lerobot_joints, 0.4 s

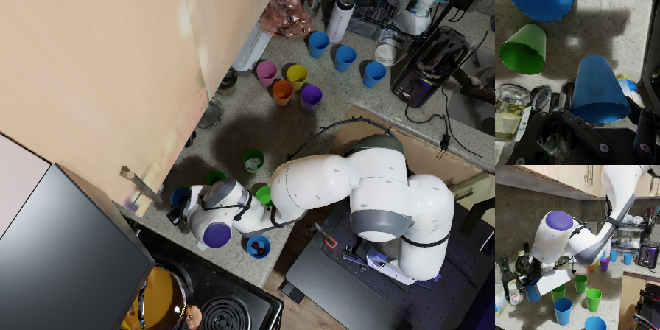R joints 18 25 12 -116 -71 153 98, 603 311 165, 56 -10 -82, 17 98 0, 78. Camera 285 389 1424, 17 -22 -96, -79 -61 0
{"j1.pos": 18.4, "j2.pos": 24.5, "j3.pos": 11.9, "j4.pos": -116.4, "j5.pos": -70.6, "j6.pos": 152.5, "j7.pos": 98.4, "grip.pos": 89}

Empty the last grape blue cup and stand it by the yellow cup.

{"j1.pos": 10.5, "j2.pos": 19.4, "j3.pos": 17.2, "j4.pos": -121.7, "j5.pos": -48.9, "j6.pos": 149.7, "j7.pos": 83.7, "grip.pos": 44}
